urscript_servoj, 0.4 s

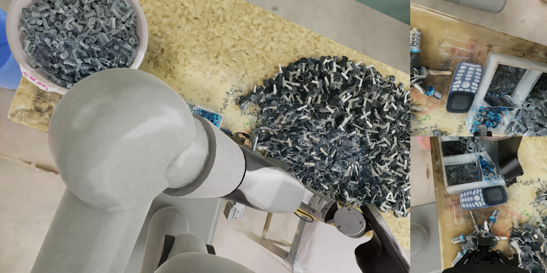R joints 4 74 -26 -131 34 34 33, 291 -109 88, 21 63 -75, 97 -22 8, 0. L joints -118 -5 128 -104 -13 26 -64, 353 25 89, 32 26 -91, -30 94 17, 11. Camera 265 189 804, 10 -17 -98, 30 -93 19
servoj([0.0711, 1.2993, -0.4611, -2.2904, 0.6000, 0.5896, 0.5708]) # right
rq_move(255) # right
servoj([-2.0519, -0.0901, 2.2270, -1.8154, -0.2272, 0.4522, -1.1197]) # left
rq_move(213) # left

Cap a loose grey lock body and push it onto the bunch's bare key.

servoj([-2.0241, -0.0758, 2.2205, -1.8298, -0.1932, 0.4636, -1.1251]) # left
rq_move(255) # left
